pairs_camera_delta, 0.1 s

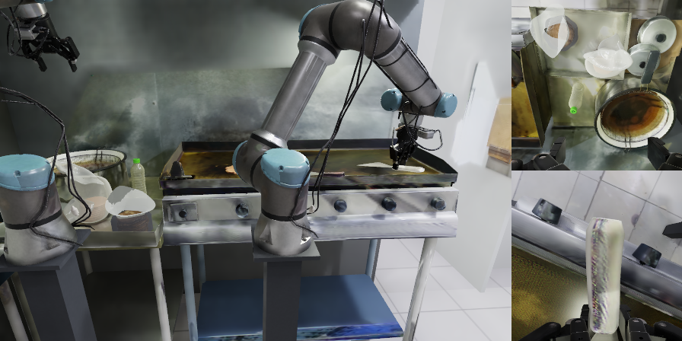R 569 -19 1198, -5 91 42, -88 15 -45, 33. L -627 -321 965, -5 66 75, -100 2 -8, 87. Camera 465, 0 -94 -35

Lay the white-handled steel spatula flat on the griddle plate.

R: position x=+0 y=-16 z=-5 rotation rx=+0.1 ry=+0.1 rz=-0.2 grip=-33
